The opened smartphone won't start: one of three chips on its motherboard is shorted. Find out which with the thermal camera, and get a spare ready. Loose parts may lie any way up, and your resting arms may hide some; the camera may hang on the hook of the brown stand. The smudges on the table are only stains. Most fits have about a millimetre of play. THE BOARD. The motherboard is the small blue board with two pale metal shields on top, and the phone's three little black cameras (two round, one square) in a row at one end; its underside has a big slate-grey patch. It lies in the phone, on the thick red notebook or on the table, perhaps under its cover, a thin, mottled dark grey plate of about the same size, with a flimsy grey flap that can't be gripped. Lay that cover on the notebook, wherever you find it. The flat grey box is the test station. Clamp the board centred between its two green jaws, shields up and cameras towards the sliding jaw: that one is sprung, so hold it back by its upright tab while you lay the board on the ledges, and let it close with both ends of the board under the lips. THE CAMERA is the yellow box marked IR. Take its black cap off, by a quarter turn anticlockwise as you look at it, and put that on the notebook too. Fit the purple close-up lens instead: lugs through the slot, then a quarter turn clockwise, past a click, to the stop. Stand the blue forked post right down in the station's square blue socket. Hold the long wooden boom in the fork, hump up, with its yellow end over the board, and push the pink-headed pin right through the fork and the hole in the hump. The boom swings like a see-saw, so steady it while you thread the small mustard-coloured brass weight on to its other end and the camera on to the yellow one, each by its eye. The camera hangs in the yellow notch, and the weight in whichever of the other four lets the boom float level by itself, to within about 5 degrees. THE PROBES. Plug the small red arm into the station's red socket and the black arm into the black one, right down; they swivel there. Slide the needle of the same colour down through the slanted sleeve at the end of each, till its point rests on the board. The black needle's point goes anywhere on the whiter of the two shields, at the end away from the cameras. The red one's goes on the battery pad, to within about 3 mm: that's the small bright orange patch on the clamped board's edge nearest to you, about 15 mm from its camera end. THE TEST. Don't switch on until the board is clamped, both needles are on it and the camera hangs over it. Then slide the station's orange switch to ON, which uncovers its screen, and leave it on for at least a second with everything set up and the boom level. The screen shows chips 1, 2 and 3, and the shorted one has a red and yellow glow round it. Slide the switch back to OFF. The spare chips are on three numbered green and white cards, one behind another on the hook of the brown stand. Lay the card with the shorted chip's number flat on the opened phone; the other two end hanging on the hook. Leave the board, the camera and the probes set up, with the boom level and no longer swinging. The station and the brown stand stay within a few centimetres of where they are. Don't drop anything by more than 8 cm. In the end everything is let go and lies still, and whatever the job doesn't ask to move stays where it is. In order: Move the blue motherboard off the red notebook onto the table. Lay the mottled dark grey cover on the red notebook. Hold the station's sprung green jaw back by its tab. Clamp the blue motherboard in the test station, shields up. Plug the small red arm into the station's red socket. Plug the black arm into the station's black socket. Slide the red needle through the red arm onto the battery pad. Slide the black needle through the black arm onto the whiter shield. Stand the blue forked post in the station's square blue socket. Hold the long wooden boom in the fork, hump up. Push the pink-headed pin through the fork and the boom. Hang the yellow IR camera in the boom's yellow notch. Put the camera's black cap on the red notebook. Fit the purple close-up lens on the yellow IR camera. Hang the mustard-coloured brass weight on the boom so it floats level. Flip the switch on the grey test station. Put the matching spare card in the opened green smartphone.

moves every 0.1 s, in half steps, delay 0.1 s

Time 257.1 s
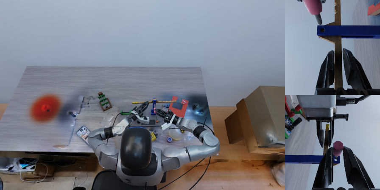C560 R518710340411498546503400500015e577683288 L506717360568500573499600501013e436718306

hold
R501500506
R501500511500498500490
R503500514
R503500514500496500490
R501500511
R501500511
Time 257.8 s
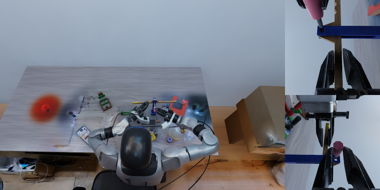C560 R518710342411498545503400500015e577684289 L506717360568500573499600501013e436718306

R501500511
R501498511500498500490
R501498506
R500498504
